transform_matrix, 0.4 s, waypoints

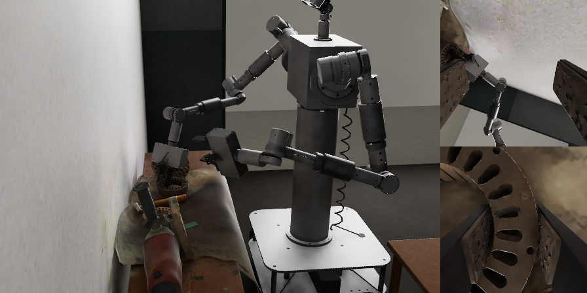R 550 -151 25, 26 31 -91, 77 -64 0, 30. L 416 277 333, 62 -77 -14, 32 9 94, 67. Camera 508 1774 888, -10 -93 -34, -99 10 0
right matrix: 0.584 0.768 0.263 0.550 0.701 -0.640 0.314 -0.151 0.409 0.001 -0.912 0.025; gripper: 0.030
left matrix: 0.713 0.323 0.622 0.416 0.630 0.094 -0.771 0.277 -0.308 0.942 -0.137 0.333; gripper: 0.067

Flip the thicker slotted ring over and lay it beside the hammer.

right matrix: 0.585 0.766 0.265 0.549 0.700 -0.642 0.313 -0.151 0.410 0.003 -0.912 0.020; gripper: 0.000
left matrix: 0.707 0.338 0.621 0.416 0.636 0.081 -0.768 0.275 -0.310 0.938 -0.158 0.330; gripper: 0.066
